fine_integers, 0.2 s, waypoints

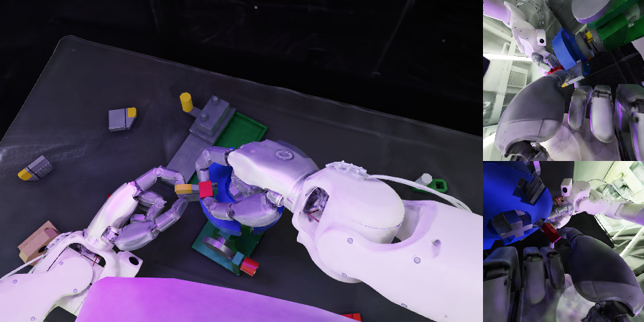R 358 96 250, -23 67 -70, -94 -33 0, 19, tips -42 -80 197, -40 -107 198, -21 -75 99, -2 -79 92, 15 -87 82. L 364 138 190, 36 -93 3, 93 36 -4, 7, tips -40 89 191, -40 104 193, -20 75 102, 0 77 96, 19 83 84. Camera 187 3 796, 38 9 -92, 24 -97 0
35793,9585,25044,-20745,14712,8659,1870,-4201,-8017,19662,-3968,-10655,19769,-2098,-7528,9893,-217,-7883,9249,1477,-8698,8161,36413,13780,18973,8909,13618,-9747,666,-3973,8926,19137,-4008,10368,19280,-1969,7470,10203,41,7655,9562,1873,8310,8443

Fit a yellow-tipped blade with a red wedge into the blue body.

35849,9618,25096,-20729,14712,8672,0,-4218,-7986,19678,-3954,-10623,19755,-2098,-7528,9893,-215,-7882,9250,1471,-8706,8155,36668,13228,18970,8962,13720,-9667,0,-3983,8909,19147,-4006,10365,19279,-1975,7479,10193,32,7669,9546,1873,8310,8443
